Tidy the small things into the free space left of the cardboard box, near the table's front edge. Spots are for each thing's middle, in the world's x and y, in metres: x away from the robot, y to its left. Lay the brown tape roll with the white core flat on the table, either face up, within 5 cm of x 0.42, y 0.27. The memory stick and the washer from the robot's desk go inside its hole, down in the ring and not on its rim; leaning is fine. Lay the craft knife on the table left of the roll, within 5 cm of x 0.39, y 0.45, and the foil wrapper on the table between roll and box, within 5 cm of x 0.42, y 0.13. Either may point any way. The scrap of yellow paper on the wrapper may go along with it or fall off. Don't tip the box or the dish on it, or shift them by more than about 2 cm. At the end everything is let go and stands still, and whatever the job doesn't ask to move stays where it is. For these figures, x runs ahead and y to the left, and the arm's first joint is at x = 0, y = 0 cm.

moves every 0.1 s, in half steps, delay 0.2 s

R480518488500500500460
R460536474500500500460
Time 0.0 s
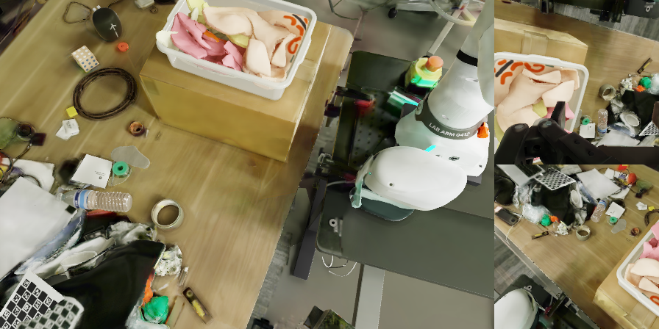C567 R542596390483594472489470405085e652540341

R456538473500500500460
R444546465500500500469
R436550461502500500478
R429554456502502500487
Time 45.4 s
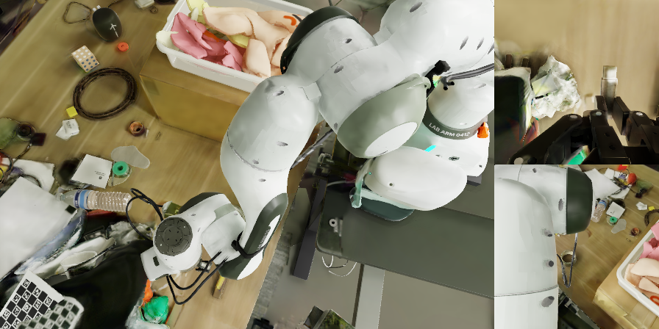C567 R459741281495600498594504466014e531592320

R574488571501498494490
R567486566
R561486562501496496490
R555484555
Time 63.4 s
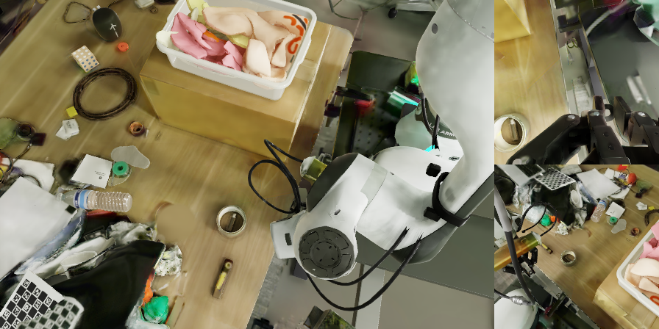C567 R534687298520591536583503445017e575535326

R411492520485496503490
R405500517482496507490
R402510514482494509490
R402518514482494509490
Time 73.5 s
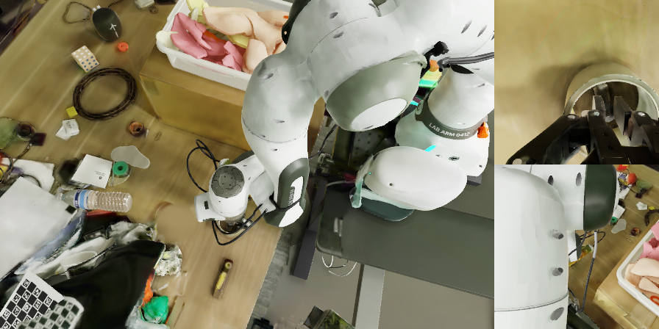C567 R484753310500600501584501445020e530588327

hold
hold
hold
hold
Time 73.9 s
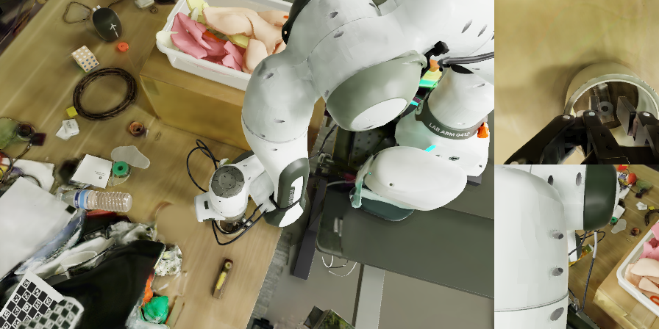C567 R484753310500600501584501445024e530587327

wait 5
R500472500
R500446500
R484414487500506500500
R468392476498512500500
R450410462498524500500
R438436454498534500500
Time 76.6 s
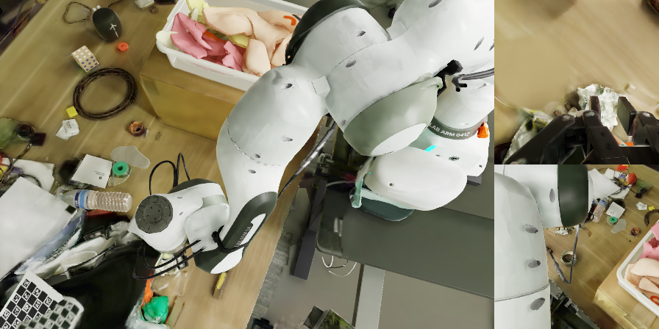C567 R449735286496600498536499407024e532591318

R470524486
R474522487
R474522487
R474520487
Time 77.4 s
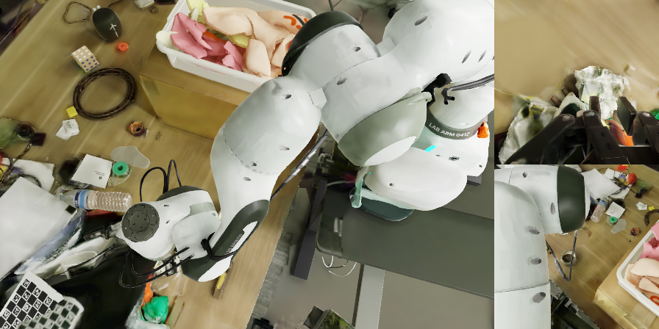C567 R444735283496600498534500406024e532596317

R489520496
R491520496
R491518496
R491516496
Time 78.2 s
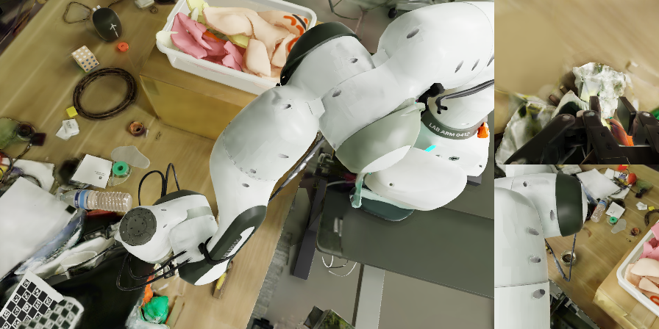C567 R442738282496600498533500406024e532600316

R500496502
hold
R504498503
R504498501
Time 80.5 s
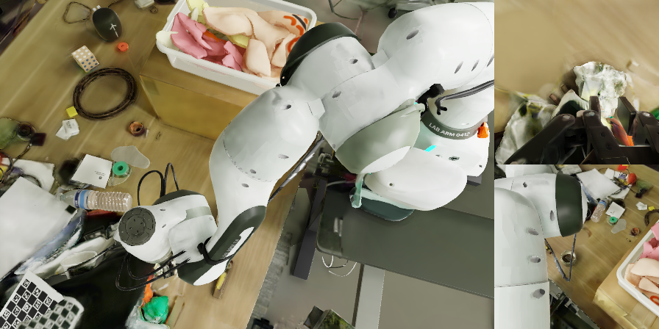C567 R442738283496600498533500406024e532600316

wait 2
R498508498500500500540
R499516496500500500540
R497526495500500500540
R497536495500500500540
R495548495500500500540
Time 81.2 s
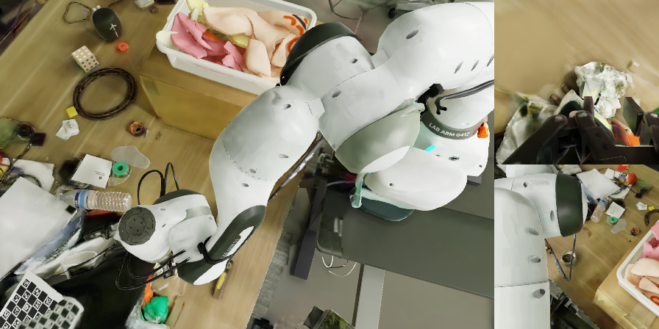C567 R443738283496600498533500406044e531600316

R489556494500502500533
R483564491500502502524
R479570490500502502516
R479558492500502502508
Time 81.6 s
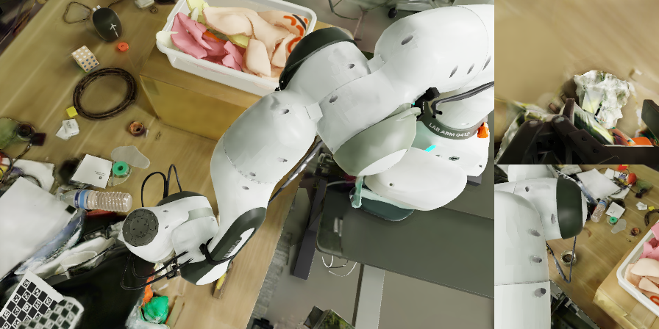C567 R444744283497600499533500406081e531605316

R479554492
R481548492
R481544492
R483540491
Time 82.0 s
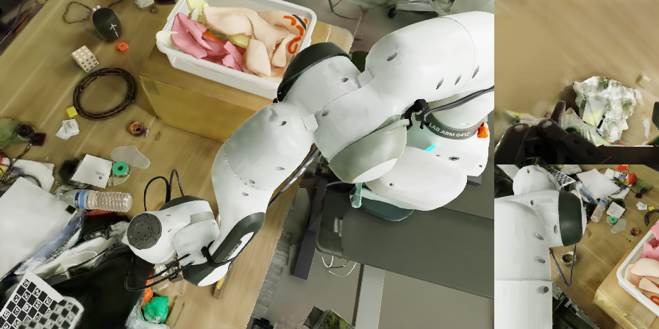C567 R443750283497600499533500406085e531611316

R485538491
R485536493
R487532493
R487530493
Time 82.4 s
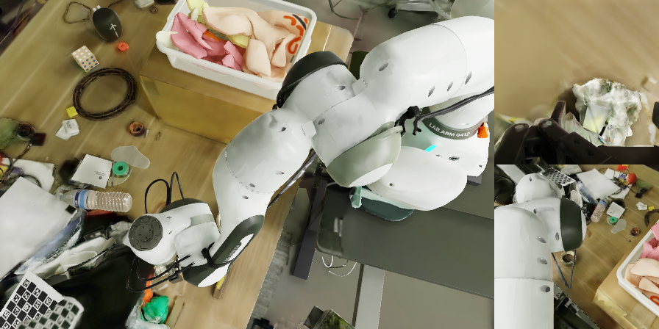C567 R443753283497600499533500406085e531615316

R487530493
R489526494
R489522494
R491518494
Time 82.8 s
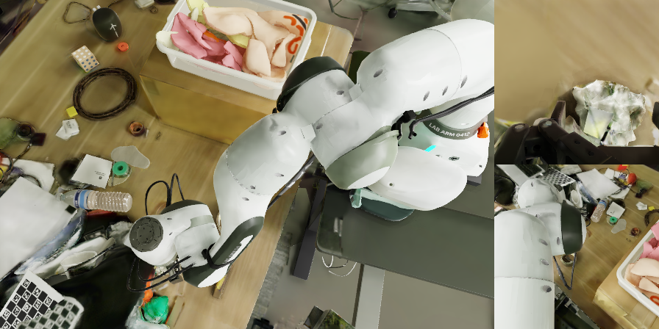C567 R442755283497600499533500406085e532618317

R491516494
R491514494
R493514495
R489510494
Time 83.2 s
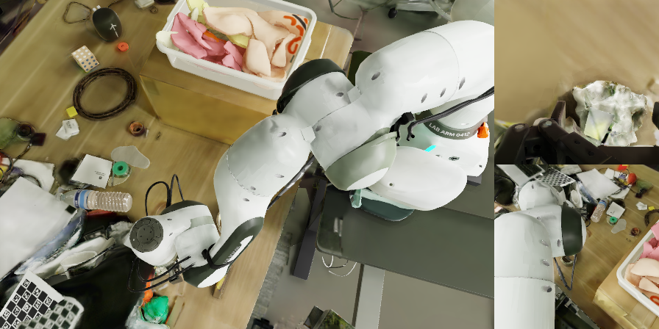C567 R443756283497600499533500406085e532620317

R487504493
R487498493
R489494496
R494494497
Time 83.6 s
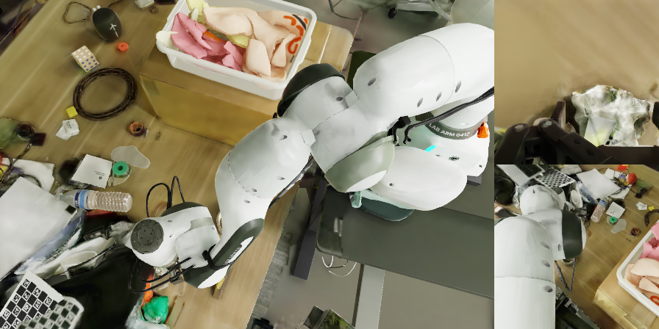C567 R442758282497600499533500406085e532622317

R498496500
hold
R504500503
R504500503
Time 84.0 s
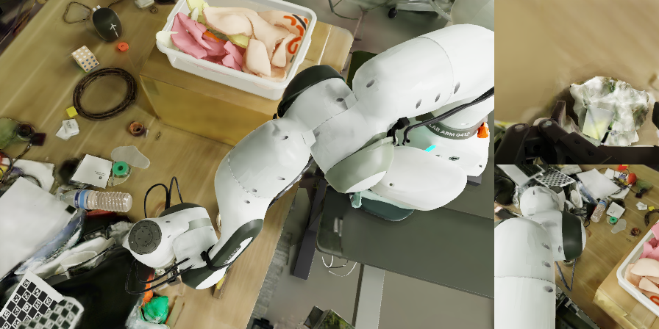C567 R441758282496600498532500405085e532623317

R504500503
R504500503
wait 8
R500496500500500500460
R498496500500500500460
R498496500500500500460
R500496500500500500460
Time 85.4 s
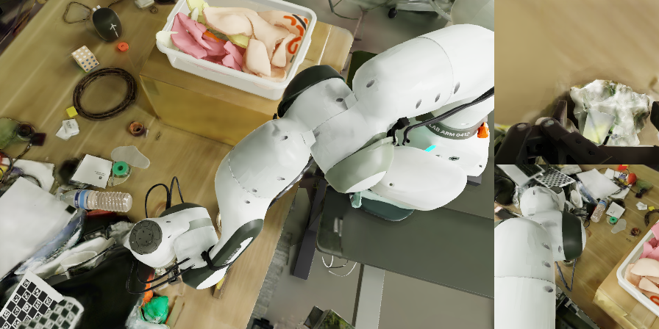C567 R441758282497600498532500405073e532623317

R500498500500500500460
R500498500500500500460
R500498500500500500460
hold
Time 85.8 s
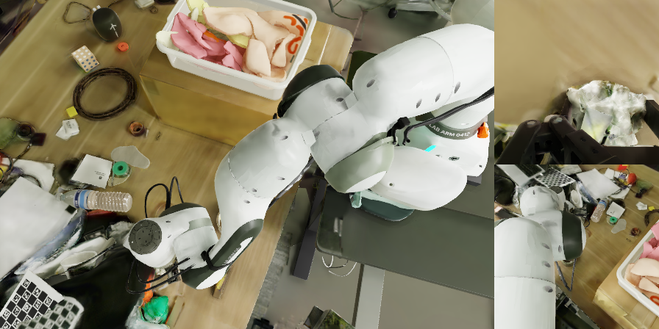C567 R441758282496600498532500405072e532623317

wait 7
R507478505
R516456511
R531428538500506500490
R545410565500510500490
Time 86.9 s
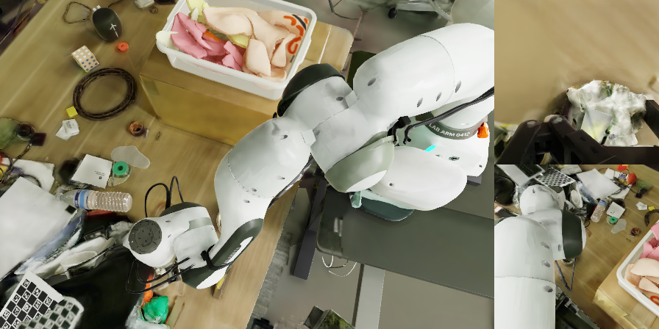C567 R442756283496600499532500405072e532618317

R552420589500516498490
R556438602500520498490
R556456604500522498490
R544472578500518498490
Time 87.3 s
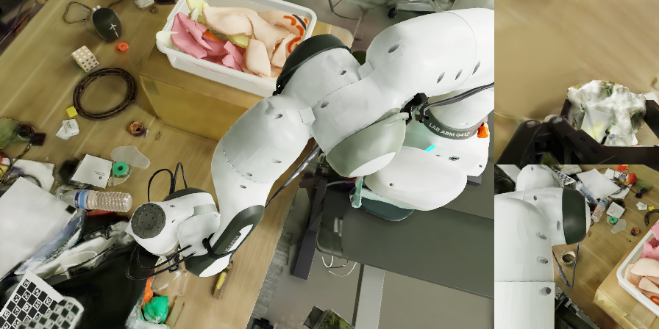C567 R446746294496600499526501403072e530602319

R541482573500520500490
R535486572498522502490
R534488580498524502490
R524488566498518502490
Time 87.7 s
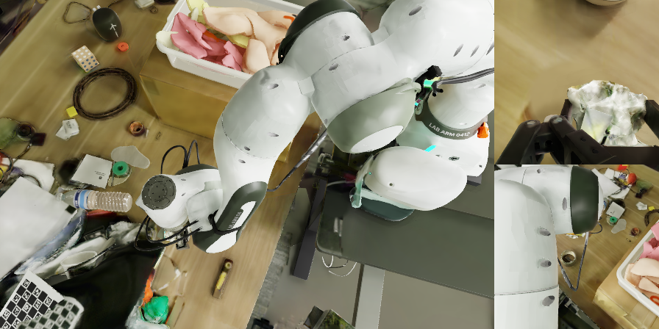C567 R452743305497600501518501402072e530594323

R526488568500520502490
R529486571500522502490
R534488578500524502490
R527488562498518502490
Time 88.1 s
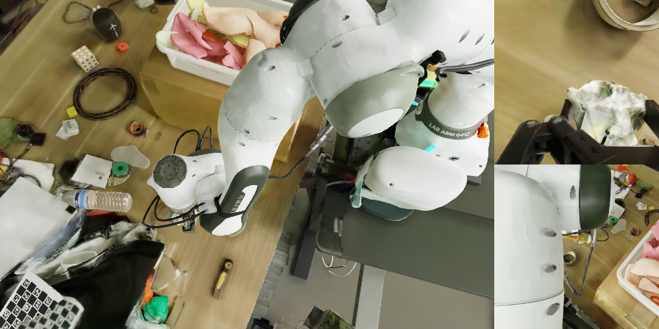C567 R457743317497600502507502400072e530589327

R531490563498520502490
R539490564497522504490
R548490568499524504490
R537490554499518504490
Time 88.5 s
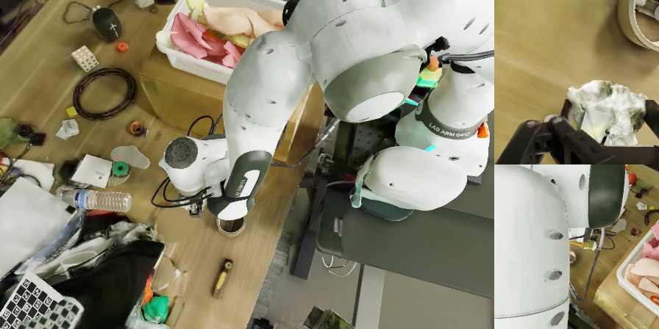C567 R462742326498600502499502400072e530585330

R548492546500520502490
R558492539499522504490
R570494540499524504490
R553494530499518504490
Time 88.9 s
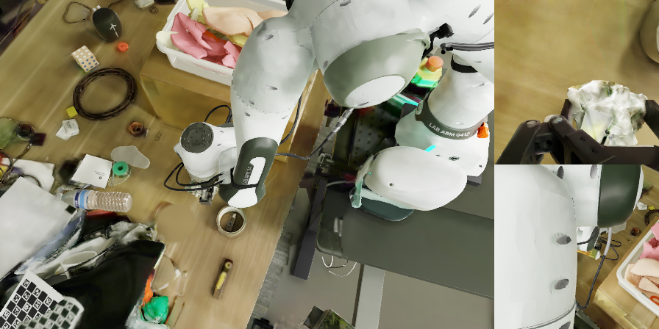C567 R472743335498600502489502401072e530581333

R558494525500520502490
R563494522499522504490
R573496522499524504490
R558496517497520504490
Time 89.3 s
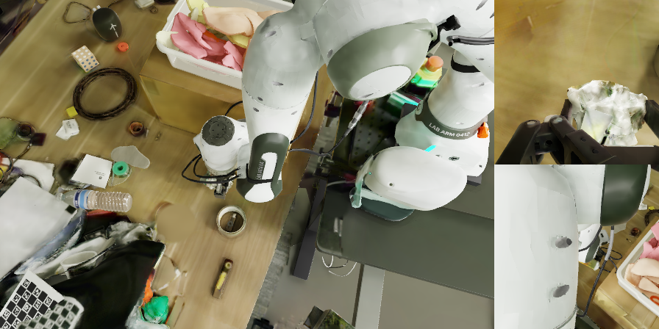C567 R484743339498600504480503402072e531579334

R554512516497518504490
R546522517497516504490
R541530518499514504490
R526528515499512504490
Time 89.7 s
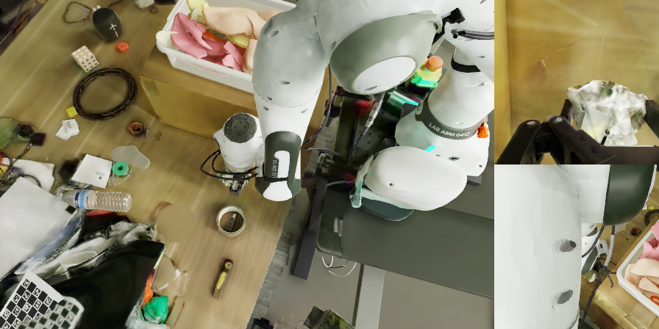C567 R494745341498600503473503404072e531578335

R510538512501508504490
R498544510499506504490
R490546508499506504490
R486546508499506504490
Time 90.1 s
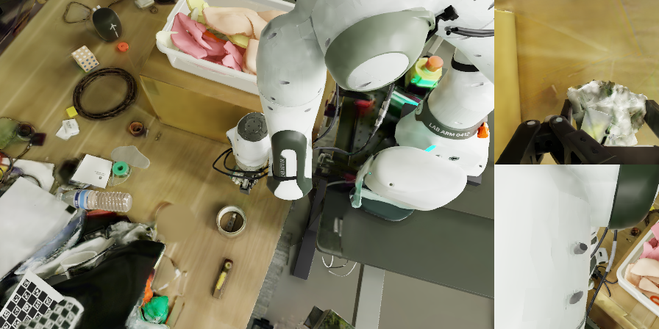C567 R499747342499600503471503404072e530580336

R480544508501506506490
R477538506501504506490
R475536505501504506490
R475536505499504504490
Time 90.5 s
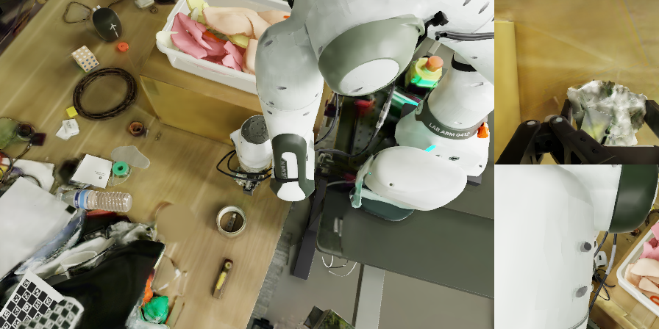C567 R501751342499600503471503404072e529583337

R473538505499504504490
R473538505499504504490
R475534505499504504490
R476530508501504504490
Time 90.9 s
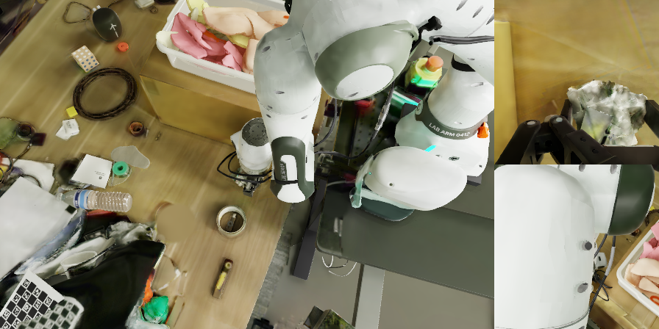C567 R501753342499600503471503404072e529585336

R476524508501504506490
R474522507501504506490
R477520506501504506490
R477520506499504504490
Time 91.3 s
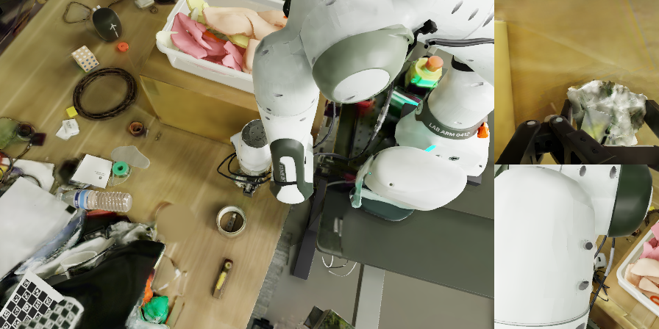C567 R501754342499600503471503404071e528587337

R481518505
R485514503
R491508504
R498502502
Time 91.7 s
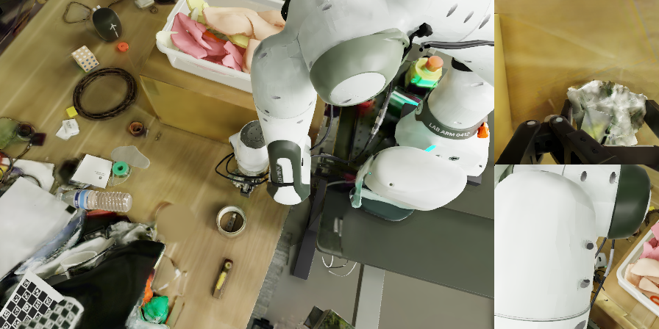C567 R498756343497600503469502405071e528589337

hold
R502496500
R502496500
R502496500
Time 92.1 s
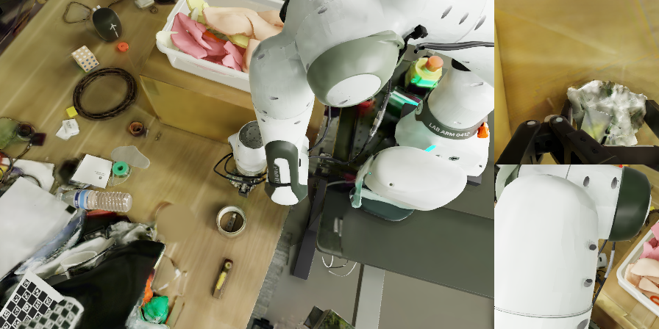C567 R498757343497600503469502405071e527590337

R502496500
R502496500
R502496500
R502496500
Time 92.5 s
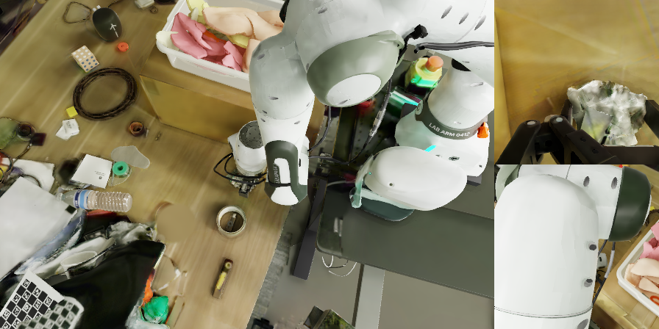C567 R498757343497600503469502405071e527590337

R502496500
R502496500
R502496500
R502496500
R502496498
R502496498
R502496498
R502496500
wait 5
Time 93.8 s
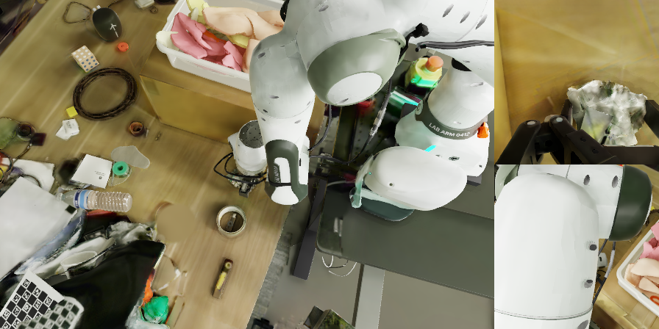C567 R498757343497600503469502405071e527589337

R500502500500500500514
R500502500500500500511
R500502500500500500511
R500502500500500500506
hold
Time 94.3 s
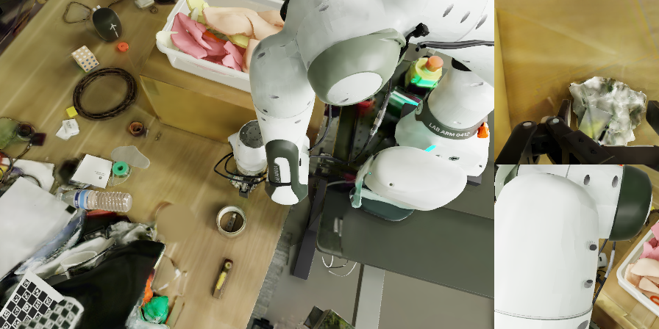C567 R498757343497600503469502405083e527589337

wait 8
R500474500
R500448500
R497404495
R496368491
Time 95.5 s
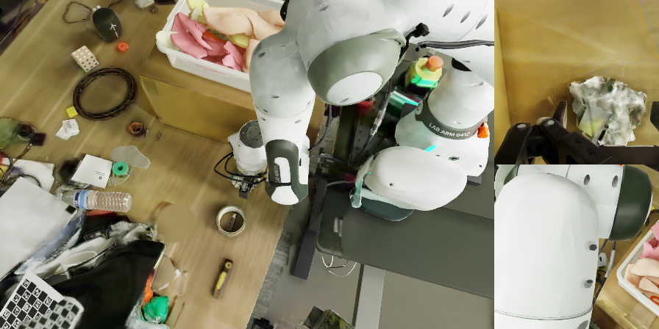C567 R498756343497600503469502405082e528586338

R493346474
R490336457499500494500
R484344434500500492500
R479354419500500492500
